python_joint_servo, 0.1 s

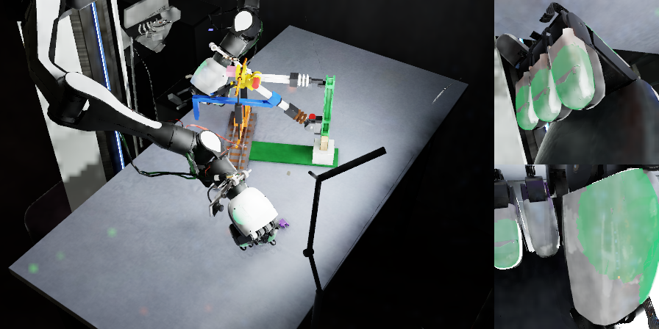R joints -28 -84 88 -81 -44 45, 555 -172 10, 17 47 -87, -92 38 2, 11, tips 34 90 71, 35 54 74, 22 75 8, 38 73 -4, 53 71 -16. L joints 37 -51 43 118 -39 -23, 186 157 49, -57 33 -76, -10 -94 -33, 33, tips 26 -103 79, 26 -43 81, 19 -74 16, 36 -73 4, 52 -73 -7. Camera 999 -866 1044, -40 59 -70, 83 56 0
right.servo_j([-0.492, -1.463, 1.535, -1.413, -0.763, 0.791])
right.gripper.move(0.011)
right.move_thumb(0.034, 0.090, 0.071)
right.move_index(0.035, 0.054, 0.074)
right.move_middle(0.022, 0.075, 0.008)
right.move_ring(0.038, 0.073, -0.004)
right.move_little(0.053, 0.071, -0.016)
left.servo_j([0.648, -0.889, 0.753, 2.057, -0.684, -0.408])
left.gripper.move(0.033)
left.move_thumb(0.026, -0.103, 0.079)
left.move_index(0.026, -0.043, 0.081)
left.move_middle(0.019, -0.074, 0.016)
left.move_ring(0.036, -0.073, 0.004)
left.move_little(0.052, -0.073, -0.007)

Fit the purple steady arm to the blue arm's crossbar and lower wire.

right.gripper.move(0.000)
left.gripper.move(0.039)
left.move_thumb(0.026, -0.102, 0.079)
